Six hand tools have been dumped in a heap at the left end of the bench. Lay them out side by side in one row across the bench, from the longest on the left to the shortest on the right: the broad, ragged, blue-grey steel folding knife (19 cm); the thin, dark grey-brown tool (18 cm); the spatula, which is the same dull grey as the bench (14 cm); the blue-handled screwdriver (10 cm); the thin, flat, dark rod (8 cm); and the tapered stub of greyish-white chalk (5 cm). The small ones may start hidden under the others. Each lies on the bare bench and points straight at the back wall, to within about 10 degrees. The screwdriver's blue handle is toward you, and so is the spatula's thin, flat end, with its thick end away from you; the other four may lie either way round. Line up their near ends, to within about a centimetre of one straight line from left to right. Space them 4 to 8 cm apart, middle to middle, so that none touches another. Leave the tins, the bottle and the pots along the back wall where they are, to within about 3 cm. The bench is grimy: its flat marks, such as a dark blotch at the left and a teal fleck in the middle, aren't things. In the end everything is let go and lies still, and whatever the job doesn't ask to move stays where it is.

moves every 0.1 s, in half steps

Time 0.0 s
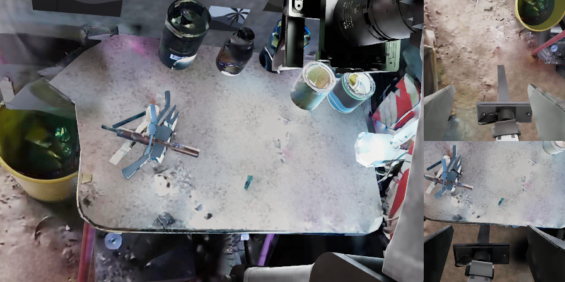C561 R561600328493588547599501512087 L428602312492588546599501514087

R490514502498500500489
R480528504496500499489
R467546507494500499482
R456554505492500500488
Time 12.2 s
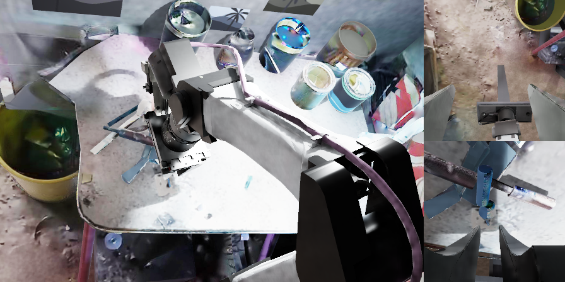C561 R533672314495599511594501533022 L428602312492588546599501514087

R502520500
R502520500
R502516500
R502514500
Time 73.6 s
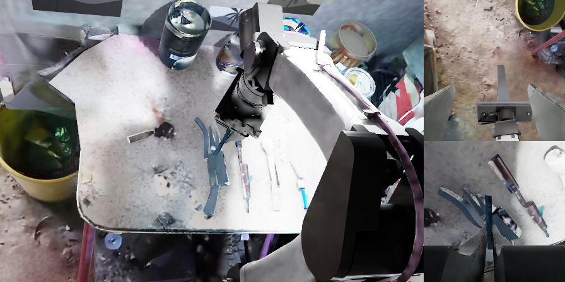C561 R558664330512598516588497453006 L428602312492588546599501514087

R552478487505470505495
R559482487506468507495
R578482481508468507495
R553480489507472505495
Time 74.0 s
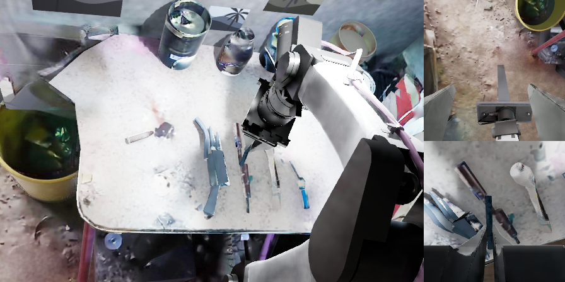C561 R569665327509598516592498462006 L428602312492588546599501514087

R551480489507470505495
R557482488507468505495
R576482484509466504495
R553480491509470504495
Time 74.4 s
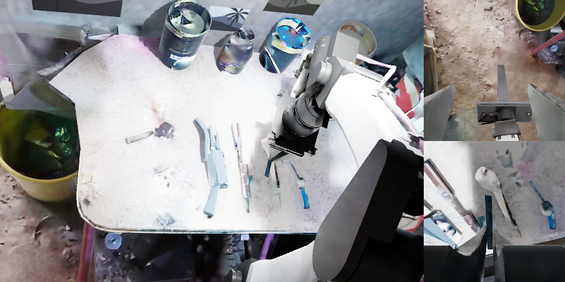C561 R579665324506599516596498471006 L428602312492588546599501514087

R551480491511468504495
R558480492511468504495
R575482486511466504495
R552482495511472504495
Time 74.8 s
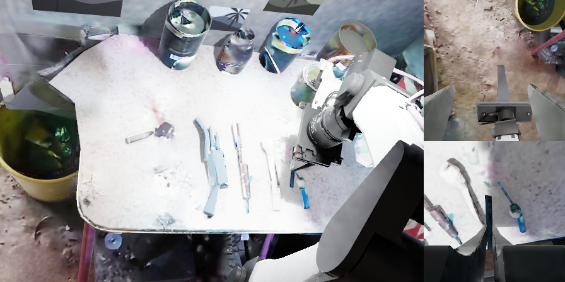C561 R590665320504598517598500481006 L428602312492588546599501514087

R553484497509468504495
R561486499509466504495
R577488498509466504495
R578492502511464502495
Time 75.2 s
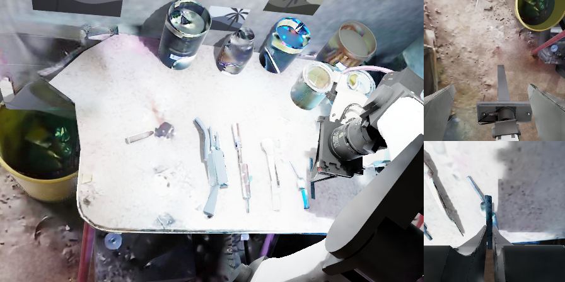C561 R600667317500599516600501492006 L428602312492588546599501514087

R571496505513462501495
R555498507513466501495
R540504514513472501495
R529506520515478501495
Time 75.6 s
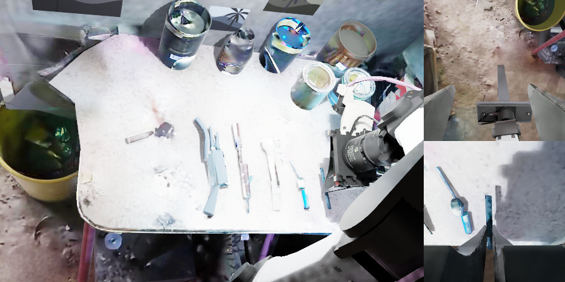C561 R607671314496599516600503505006 L428602312492588546599501514087

R523506522515484501495
R516502517513488501495
R509502512511492502495
R504504509509494504495
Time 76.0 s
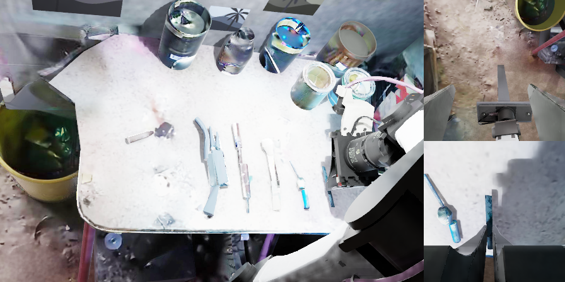C561 R610673316497598518600501510006 L428602312492588546599501514087

R499508506507496505495
R497512503505496505495
R495508503505496505495
R497506503505498505495
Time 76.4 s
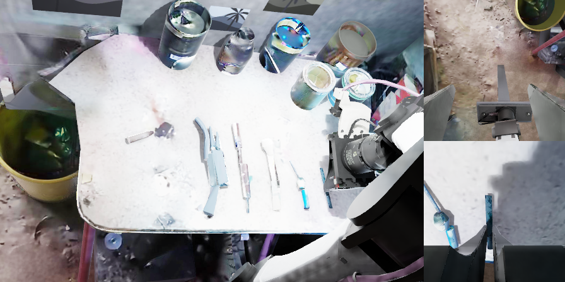C561 R610675316497598518599501510006 L428602312492588546599501514087

R497504505507498505495
R497500505507498505495
R497498503505498505495
R497496505505498505495
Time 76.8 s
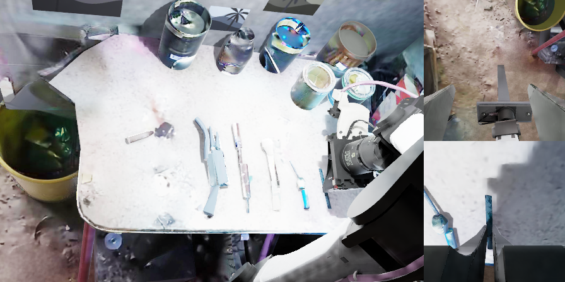C561 R610676316497598519599501510006 L428602312492588546599501514087

R497496505505498505495
R497496505507498505495
R497496505507498505495
R497496505505498505495
R497496503506498507495
R497494503505498505495
R497494503505498505495
R497494503505498505495
R497494503505498505495
R497496503505498505495
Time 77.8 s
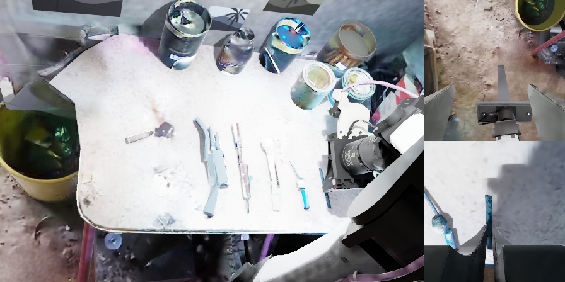C561 R610676316497598519599501510006 L428602312492588546599501514087

R497496503505498505518
R497496503505498503518
R497496503503498503514
R498496502
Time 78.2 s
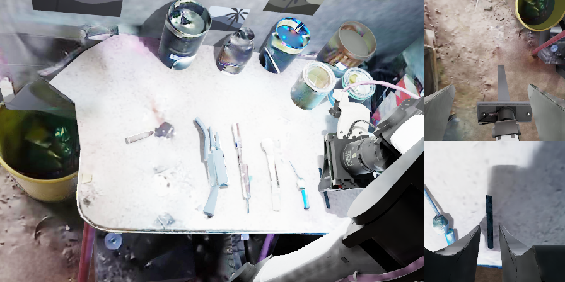C561 R610676317496598520599502511023 L428602312492588546599501514087

R498496502
R500494502
R500484502502500502506
R501472504504500501506
R502442508504500501508
R505412513508500498505
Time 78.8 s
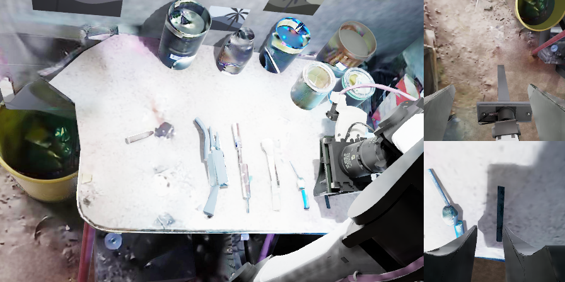C561 R607675313491599515599507511031 L428602312492588546599501514087

R496400529512508491500
R479400537516516488500
R448426536510526490500
R430448536507532492500
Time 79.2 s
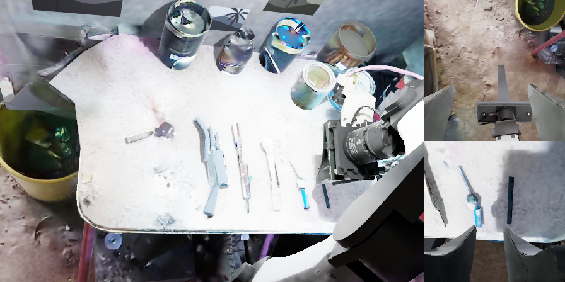C561 R602664317495598518600504506032 L428602312492588546599501514087

R428464528505536493500
R421476515501540496500
R418482507498542498500
R418482509500544498500
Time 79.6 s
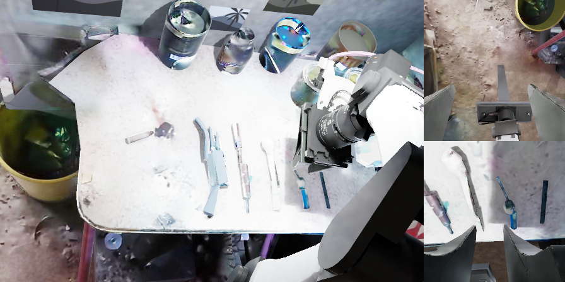C561 R589662320498599516600504492032 L428602312492588546599501514087

R419482511500546498500
R416482510499546496500
R419484511499546496500
R418484509502546498500
